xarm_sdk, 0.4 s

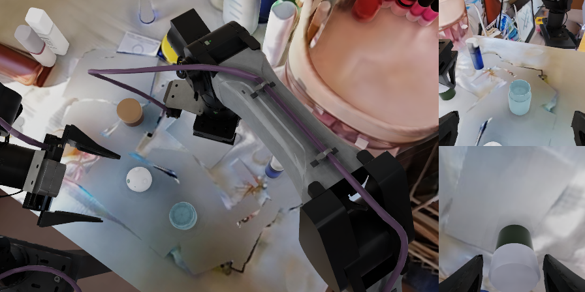R 321 21 50, -2 -2 -100, 100 -3 -2, 48. L 155 158 157, 3 -95 -31, -100 -3 -3, 88. Camera 112 -25 704, 25 6 -97, 23 -97 0
right.set_servo_cartesian([321.2, 21.1, 50.0, -178.9, 1.2, 88.2])
right.set_gripper_position(457)
left.set_servo_cartesian([154.8, 158.3, 156.8, -174.9, -72.1, -93.4])
left.set_gripper_position(830)

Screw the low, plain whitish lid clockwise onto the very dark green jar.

right.set_servo_cartesian([323.8, 22.0, 58.8, -179.8, -0.2, 86.3])
right.set_gripper_position(468)
left.set_servo_cartesian([148.8, 155.9, 164.3, -188.1, -74.2, -80.6])
left.set_gripper_position(837)
